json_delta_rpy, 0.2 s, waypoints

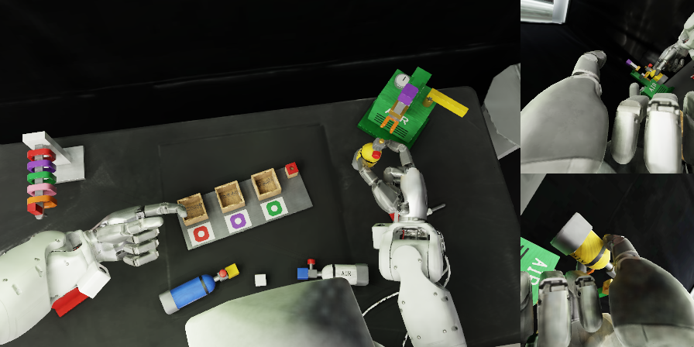R 471 -255 140, 82 54 -19, -52 84 13, 39, tips -54 -71 200, -52 -120 200, -27 -76 100, -7 -79 93, 14 -82 85. L 385 144 230, -23 -86 46, 31 -52 -80, 56, tips -52 63 198, -51 129 199, -26 77 98, -6 78 94, 16 80 88. Camera 170 25 1028, 32 -6 -94, -18 -98 0

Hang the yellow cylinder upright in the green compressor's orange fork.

{"right": {"position": {"x": 11.5, "y": -11.7, "z": 0.2}, "rotation": {"roll": -4.4, "pitch": 0.0, "yaw": -8.8}, "grip": 0.00, "index": {"index_x": 0.0, "index_y": 0.1, "index_z": 0.0}}, "left": {"position": {"x": 0.2, "y": -0.1, "z": 0.4}, "rotation": {"roll": 0.0, "pitch": 0.1, "yaw": 0.0}, "grip": 0.60, "thumb": {"thumb_x": 0.0, "thumb_y": 0.1, "thumb_z": 0.0}, "index": {"index_x": 0.0, "index_y": -0.1, "index_z": 0.0}}}
